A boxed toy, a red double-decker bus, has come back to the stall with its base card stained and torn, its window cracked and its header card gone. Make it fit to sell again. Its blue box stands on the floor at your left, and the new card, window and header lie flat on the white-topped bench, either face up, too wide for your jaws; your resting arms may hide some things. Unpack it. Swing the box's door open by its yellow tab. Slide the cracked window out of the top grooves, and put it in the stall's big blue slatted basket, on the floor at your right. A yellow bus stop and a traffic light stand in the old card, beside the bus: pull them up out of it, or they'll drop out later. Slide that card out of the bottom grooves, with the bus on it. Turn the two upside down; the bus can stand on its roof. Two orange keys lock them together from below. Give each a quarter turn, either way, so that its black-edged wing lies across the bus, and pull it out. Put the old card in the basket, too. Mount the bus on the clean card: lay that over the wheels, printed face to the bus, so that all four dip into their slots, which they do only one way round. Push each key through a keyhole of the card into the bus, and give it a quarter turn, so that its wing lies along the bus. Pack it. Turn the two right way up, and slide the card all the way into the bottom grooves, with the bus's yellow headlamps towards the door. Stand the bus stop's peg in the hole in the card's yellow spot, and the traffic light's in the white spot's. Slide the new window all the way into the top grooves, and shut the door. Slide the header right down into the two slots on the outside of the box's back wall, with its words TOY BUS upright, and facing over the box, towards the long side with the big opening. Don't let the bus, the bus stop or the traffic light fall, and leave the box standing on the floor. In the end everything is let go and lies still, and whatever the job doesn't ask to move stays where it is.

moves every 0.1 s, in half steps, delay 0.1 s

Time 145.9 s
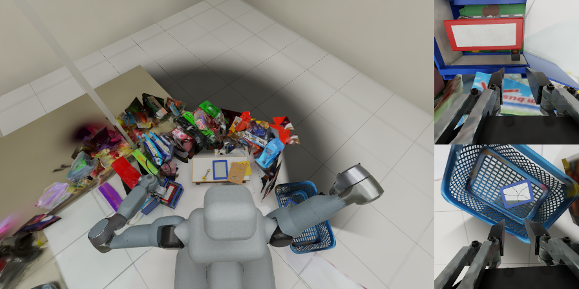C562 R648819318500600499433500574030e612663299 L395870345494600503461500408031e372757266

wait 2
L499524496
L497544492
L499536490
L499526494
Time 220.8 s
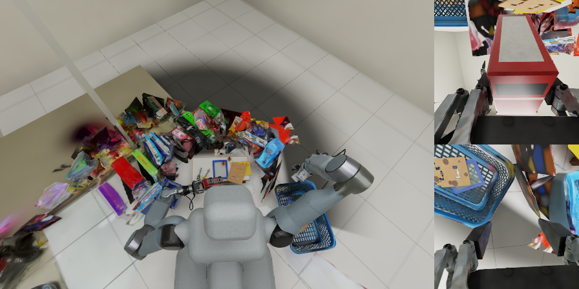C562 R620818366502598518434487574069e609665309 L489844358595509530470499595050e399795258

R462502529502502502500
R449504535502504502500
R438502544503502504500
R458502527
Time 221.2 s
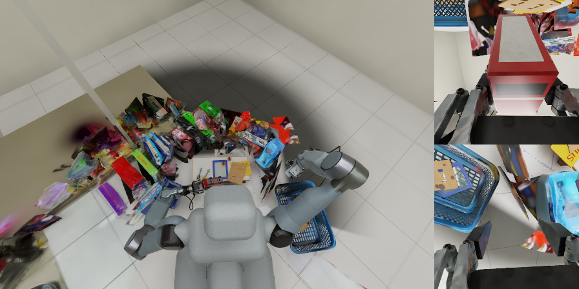C562 R610818373500598520436484575069e607666313 L489844358595509530470499595050e399795258

R459502523499504504500
R446504527499506504500
R433504535501504504500
R455504522
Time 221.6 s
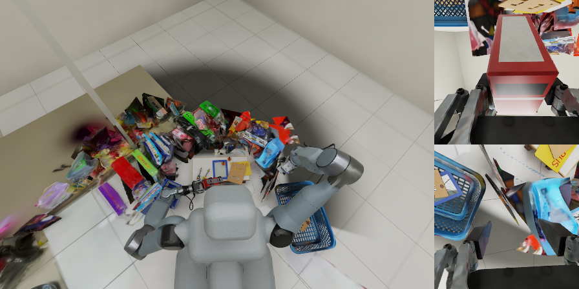C562 R600819378498598520439483577069e604667317 L489844358595509530470499595050e399795258

R455504516499502504500
R443504519499506506500
R428504523499506508500
R454502514499504506500
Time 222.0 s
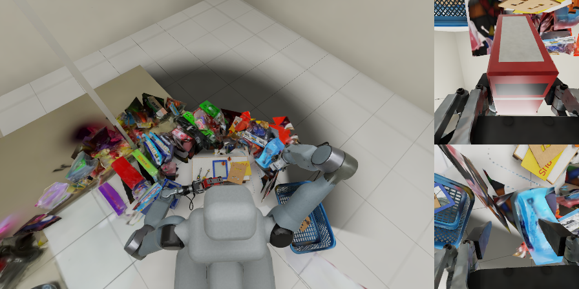C562 R588820382494598520443481580069e602668321 L489844358595509530470499595050e399795258

R454502510497504506500
R440504510497506508500
R426504512497504508500
R453502506497504504500
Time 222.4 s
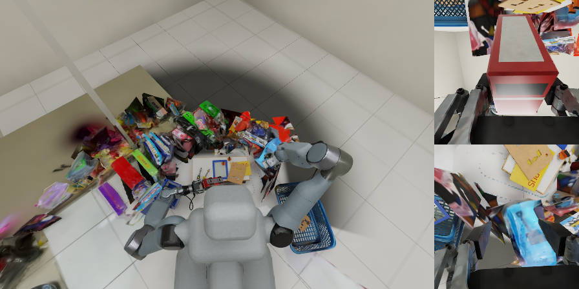C562 R577821383490598518447480582069e599670325 L489844358595509530470499595050e399795258

R451500503497504506500
R437502500495506509500
R425502500493506509500
R453500502495504505500
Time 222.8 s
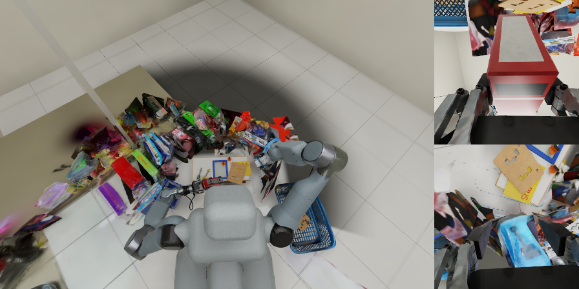C562 R565821383486598515452480585069e597671328 L489844358595509530470499595050e399795258

R452500500495504505500e501510510
R438500494493506509500e500512512
R424498492492506511500
R452498496495504505500
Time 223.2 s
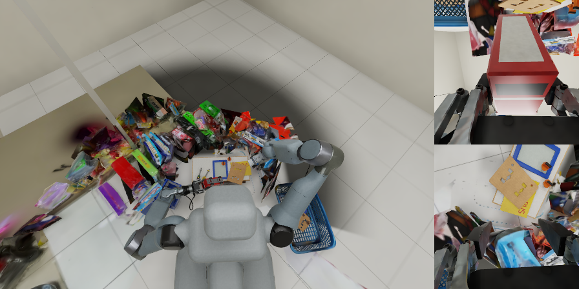C562 R553821382481598511456482588069e596673331 L489844358595509530470499595050e399795258

R452498494493502507500
R439496488491506509500
R427494486490506511500
R453496490493502507500
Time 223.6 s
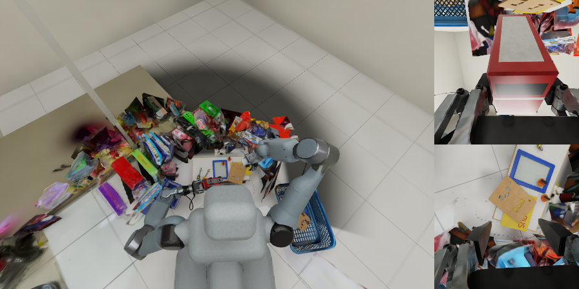C562 R541821379475597506460485591069e593674334 L489844358595509530470499595050e399795258

R455496488493502507500
R440492482489506509500
R430488478488504511500
R455492488493502507500e501510508
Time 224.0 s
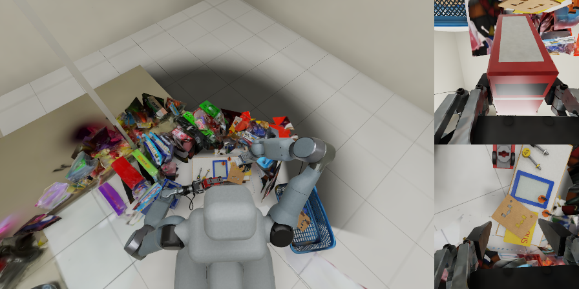C562 R530819375470595500464489593069e592676336 L489844358595509530470499595050e399795258

R456492484491504507500
R442486478488506511500
R433484475486504512500
R458490484491502507500
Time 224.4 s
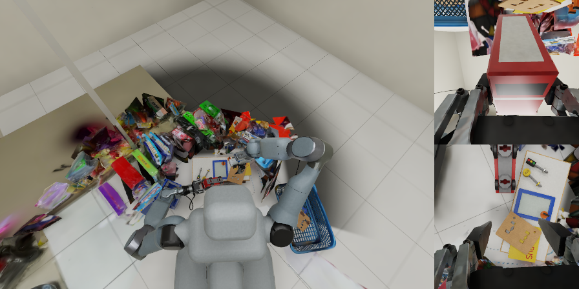C562 R519817370463593493467495594069e591678338 L489844358595509530470499595050e399795258

R456492482491502507500
R443492474488504511500
R437492473488502511500
R458494482491502507500
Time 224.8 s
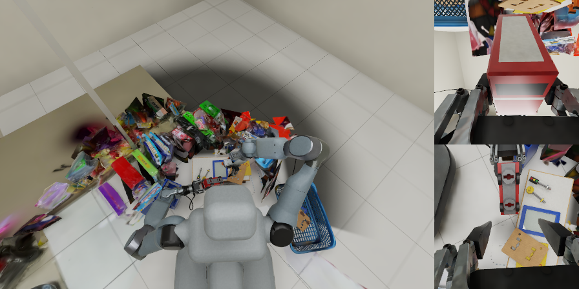C562 R509816366458590487469500595069e589680341 L489844358595509530470499595050e399795258

R473512490
R480528495
R481530493
R484522496e502528516
